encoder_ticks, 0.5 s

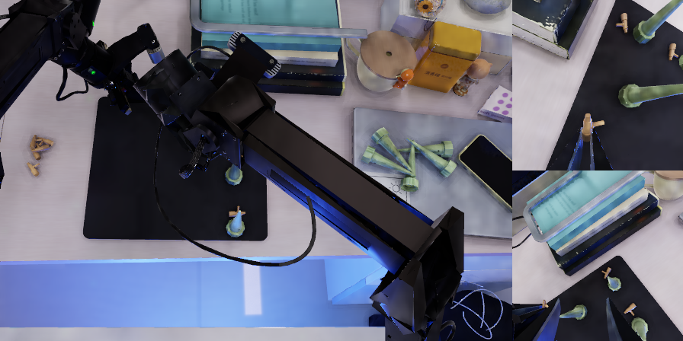R joints 47 114 105 -55 41 74, 396 -32 187, 70 -20 -69, -49 -84 -25, 40. L joints -11 136 115 -57 36 49, 467 103 44, 0 -62 -79, -90 -35 27, 7. Camera 1 4 849, 38 -11 -92, -1 -99 11
2581,3341,3240,1426,2511,2886,40,1920,3593,3355,1398,2459,2603,7

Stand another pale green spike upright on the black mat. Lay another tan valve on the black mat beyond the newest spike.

2451,3229,3150,1408,2343,3024,40,1859,3581,3272,1521,2437,2532,0
